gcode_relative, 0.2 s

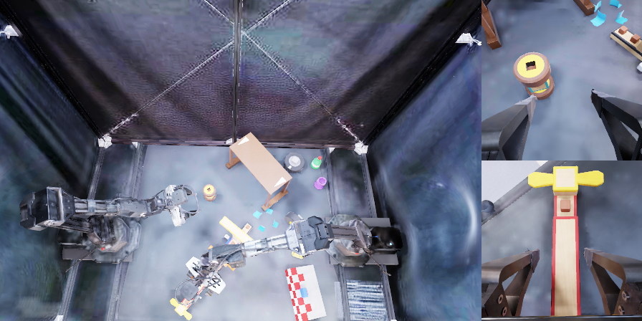R -183 114 47, -38 26 -89, 62 78 -3, 57. L 120 145 94, 29 -77 -56, -95 -32 -4, 60. Camera -228 6 1245, 42 -3 -91, 1 -100 3

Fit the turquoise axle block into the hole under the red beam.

T1 G91 G1 X-0.1 Y-0.4 Z-1.4 A0.1 B-0.2 C0.1 S57.6
T2 G91 G1 X10.3 Y-1.9 Z-12.8 A-5.7 B-1.0 C3.2 S60.8
